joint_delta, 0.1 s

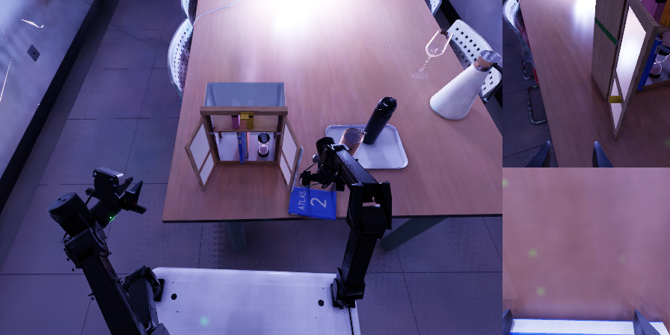R joints 6 113 81 -55 0 13, 369 -267 17, 1 0 -100, -13 -99 0, 79. L joints 37 40 56 -46 51 26, 239 308 293, 89 -29 -34, -31 -95 -1, 27. Camera -100 -38 962, 51 3 -86, 3 -100 -2

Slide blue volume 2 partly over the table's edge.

R505474461507498485501 L500500500500500500501
